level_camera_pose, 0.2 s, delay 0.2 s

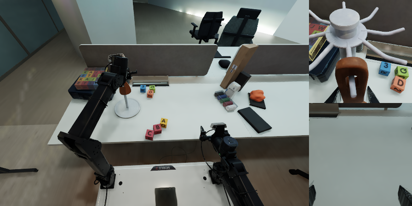R 344 648 375, -8 24 97, 100 0 8, 85. L -181 407 580, -20 44 88, 97 -3 24, 25. Camera 783, 2 75 66, 100 -2 0
R586662344492524597600500508085 L455602395480544588597497524025

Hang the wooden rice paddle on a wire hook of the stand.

R586662344492524597600500508086 L454601394479544588597496525054
